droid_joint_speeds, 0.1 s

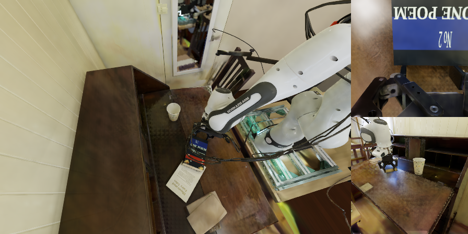R joints -22 6 3 -152 51 159 56, 406 -127 14, 20 22 -95, 84 -54 5, 67. Camera 637 126 746, -13 -51 -85, -97 23 1

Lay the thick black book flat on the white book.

[0.06, -0.08, 0.00, -0.02, -0.17, -0.03, 0.33, 0.25]
